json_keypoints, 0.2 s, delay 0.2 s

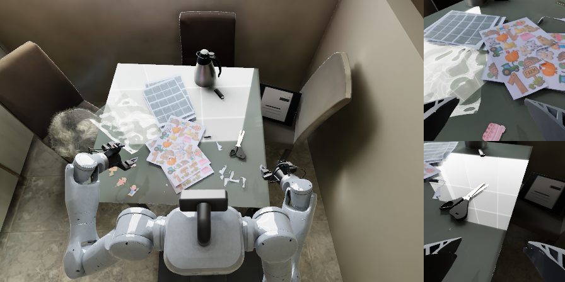R 352 -294 89, 76 25 -60, 28 -96 -3, 79. L 400 355 124, 61 -41 -68, -67 -72 -17, 79. Camera -133 -20 1183, 49 0 -87, 0 -100 0
{"right": {"points": [260.1, -324.0, 160.8, 337.5, -247.0, 90.8, 365.6, -341.7, 87.4]}, "left": {"points": [326.9, 403.7, 205.9, 367.3, 319.1, 116.1, 433.4, 390.6, 132.8]}}

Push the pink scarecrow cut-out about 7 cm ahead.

{"left": {"points": [341.7, 370.5, 193.7, 347.9, 298.6, 85.9, 430.9, 349.9, 101.8]}}
